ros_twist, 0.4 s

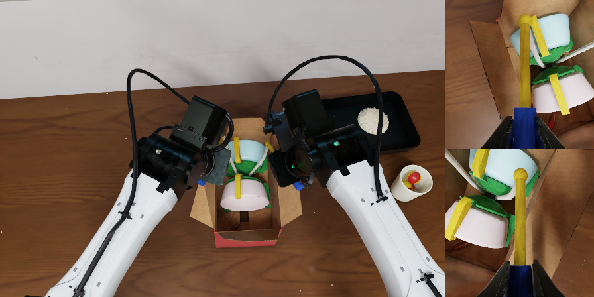R 376 -143 227, 36 12 -92, 33 -94 1, 14. L 390 11 245, 43 -21 -88, -39 -92 3, 14. Camera 69 3 896, 47 -3 -88, -8 -100 -1

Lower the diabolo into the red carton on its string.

right_twist: {linear: {x: 0.003, y: 0.000, z: -0.023}, angular: {x: -0.04, y: 0.05, z: 0.00}}
right_gripper: {position: 0.000}
left_twist: {linear: {x: 0.004, y: 0.001, z: -0.022}, angular: {x: 0.02, y: 0.05, z: 0.01}}
left_gripper: {position: 0.000}
